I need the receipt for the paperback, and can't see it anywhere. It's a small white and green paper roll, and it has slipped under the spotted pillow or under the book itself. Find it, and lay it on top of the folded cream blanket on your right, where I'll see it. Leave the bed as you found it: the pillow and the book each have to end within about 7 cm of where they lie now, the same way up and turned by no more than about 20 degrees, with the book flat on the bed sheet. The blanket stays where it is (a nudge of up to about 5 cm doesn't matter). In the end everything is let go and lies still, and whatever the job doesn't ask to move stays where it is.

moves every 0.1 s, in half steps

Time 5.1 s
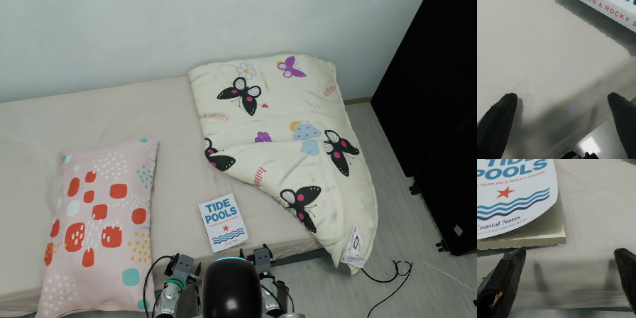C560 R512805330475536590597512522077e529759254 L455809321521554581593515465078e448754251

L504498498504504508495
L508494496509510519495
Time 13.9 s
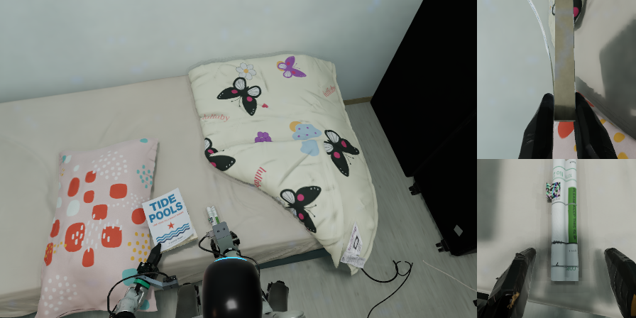C560 R485802340473565571594500535060e515755270 L434779325531511594496599490015e426741251

R492492504 L494500498
R492492504
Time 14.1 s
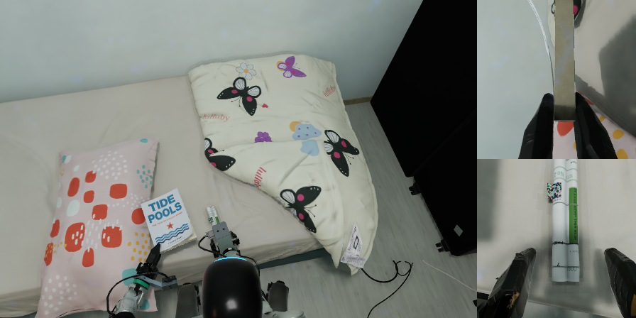C560 R484802340473565571593500535060e515755270 L434779325530511595495599490015e426741251

R494492504
R494494504
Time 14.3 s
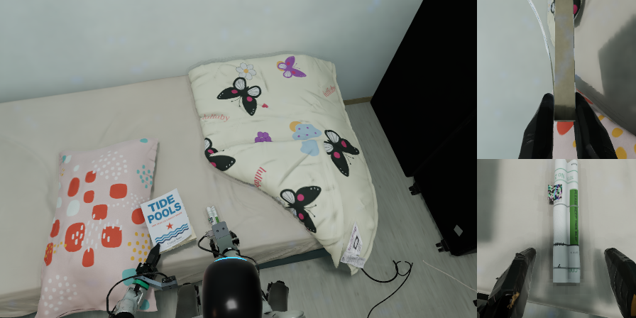C560 R484802340473565571593500536060e515754270 L434779325530511595495599490015e426741251

R496496502
hold
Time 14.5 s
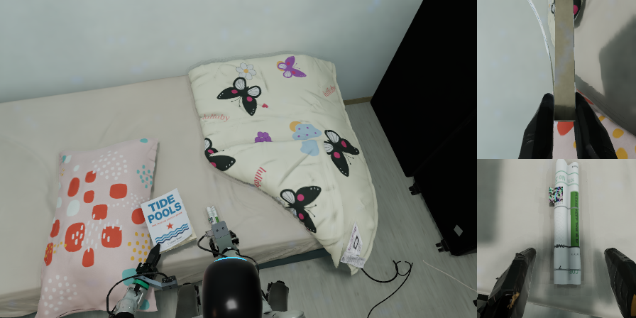C560 R484802341473565571593500536060e515754270 L434779325530511595495599490015e426741251

hold
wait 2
R500506500
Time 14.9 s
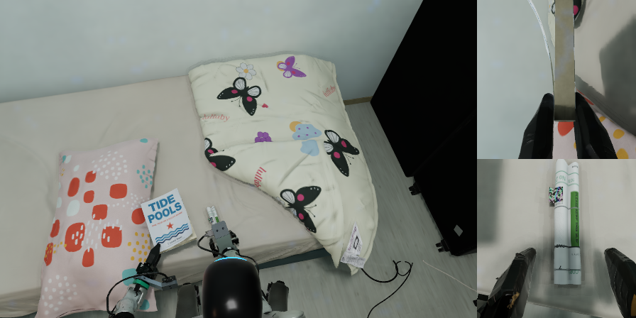C560 R484802341473565571593500536060e515754270 L434779325531511595495599490015e426741251

R500512502
R500512502
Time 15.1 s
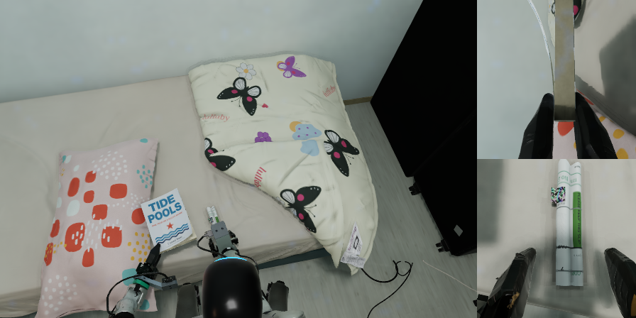C560 R483802341472565571593500537060e515754271 L434779325531511595495599490015e426741251

R504516502
R506518502
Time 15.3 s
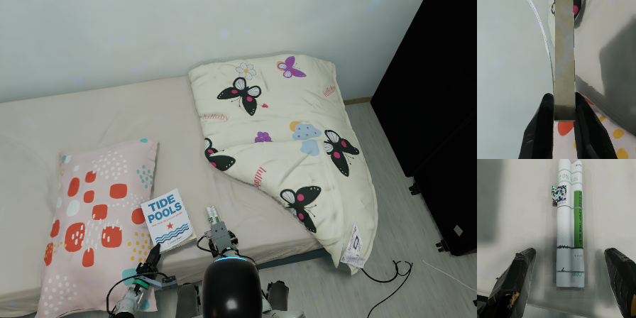C560 R483803341472565571593500537060e515754271 L434779325531511595495599490015e426741251

R506516502
R506516502498504500494
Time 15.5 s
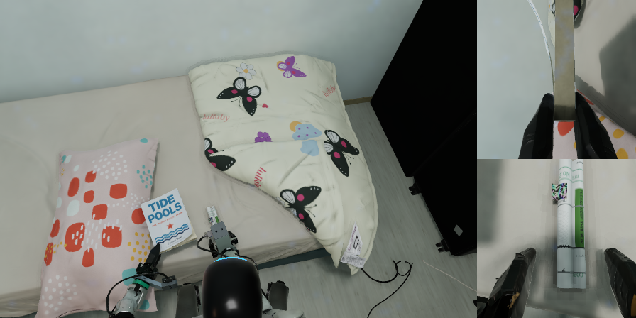C560 R483804341472565571593500537059e514754272 L434779325531511595495599490015e426741251

R506518504500504500494
R506518502
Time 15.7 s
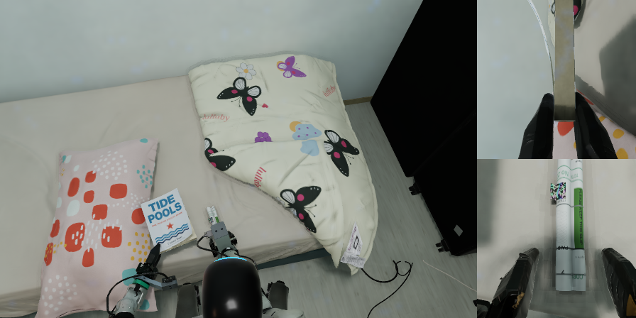C560 R483805341473564571593500536055e514753273 L434779325531511595495599490015e426741251

R506518500
R508518502
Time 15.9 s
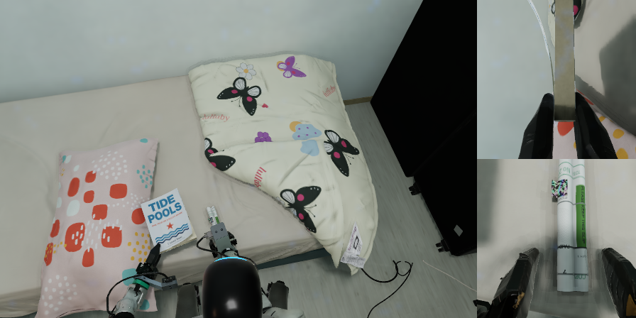C560 R482807342472564572593500536054e514753274 L434779325531511595495599490015e426741251

R508514504
R508516500
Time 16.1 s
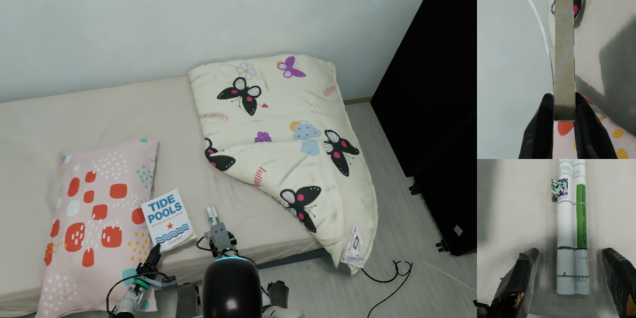C560 R482807342472564572593500536054e514753275 L434779325531511595495599490015e426741251

R508516500
R508518500
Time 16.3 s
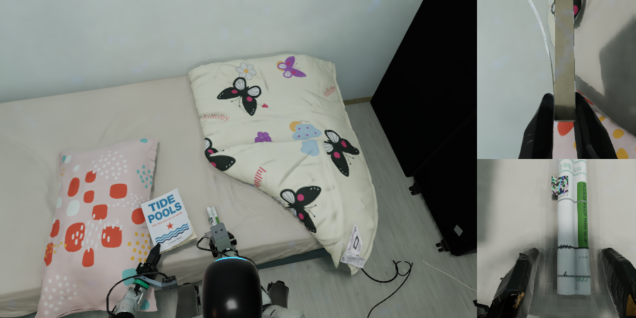C560 R482808342472564572593500536054e514752276 L434779325531511595495599490015e426741251

R508518500
R510518499
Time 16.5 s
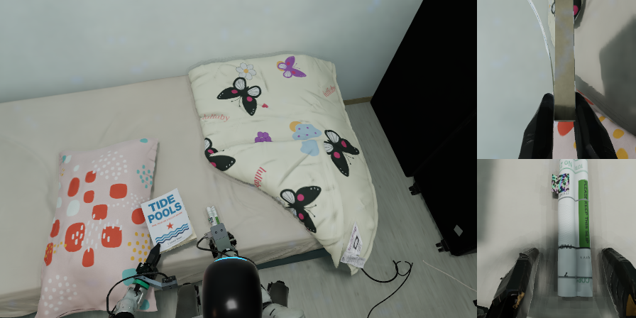C560 R482809342472564572593500536054e514751278 L434779325531511595495599490015e426741251

R510518499
R510514501498504500465
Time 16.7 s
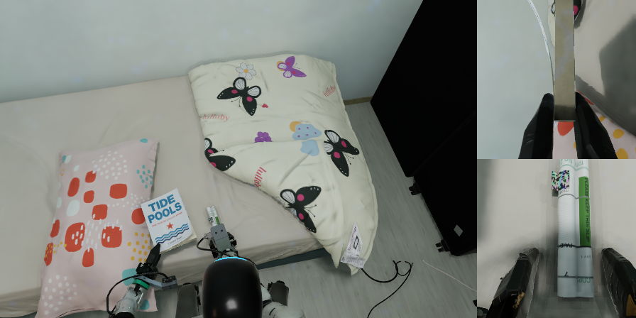C560 R482810342472564572593499537048e514751279 L434779325531511595495599490015e426741251

R510510501498504500465
R510508499498504500479
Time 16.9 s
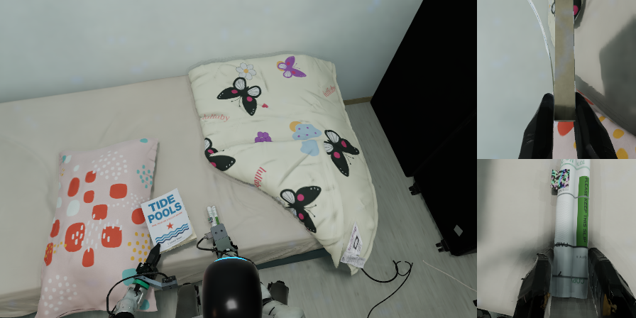C560 R482811342472564572593500536027e514750280 L434779325531511595495599490015e426741251

R510506499498502500492
R510506499498502500493
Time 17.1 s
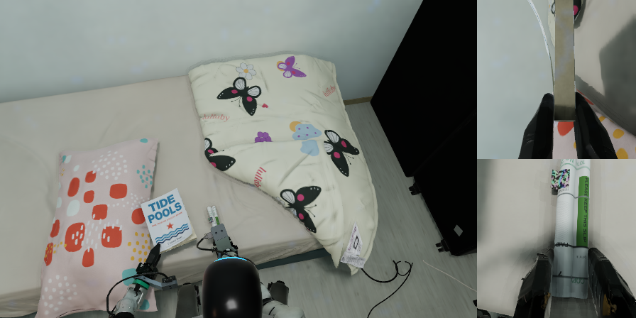C560 R482811342472564572593500536027e514750280 L434779325531511595495599490015e426741251

R510506499496502500493
R508506498
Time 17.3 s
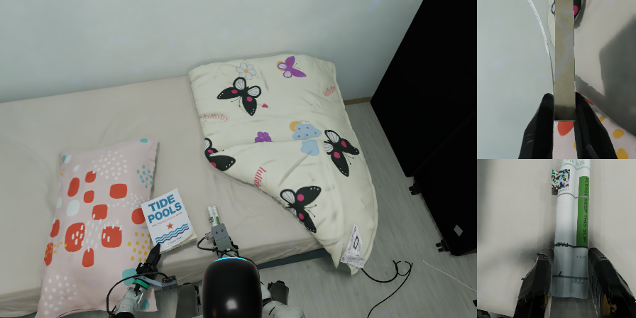C560 R483811342472564572593500536027e514750280 L434779325531511595495599490015e426741251

R508506498
R506506496
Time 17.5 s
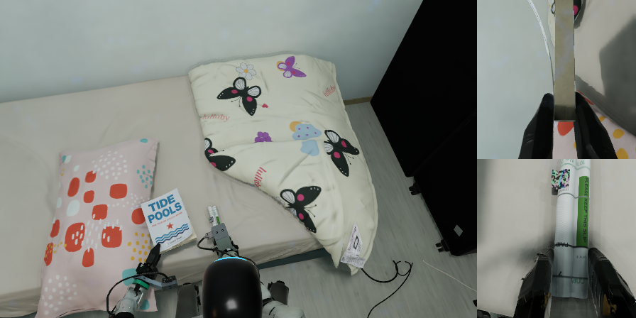C560 R483811342472564572593500536027e514750280 L434779325531511595495599490015e426741251

R500500500500500500490
hold
